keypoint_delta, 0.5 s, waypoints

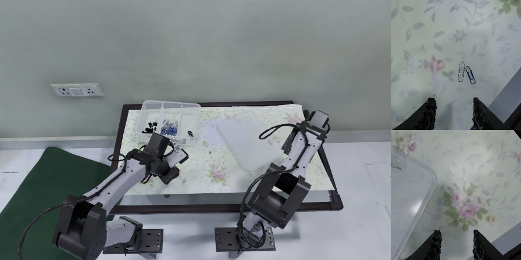R 363 801 429, 20 95 26, 80 -1 -60, 30. L -98 854 382, 35 91 23, 64 -5 -77, 33. Camera 938, -1 83 56, 100 2 0

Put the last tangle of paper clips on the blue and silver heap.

R500500500496500503503500497 L507521482517491499524487515
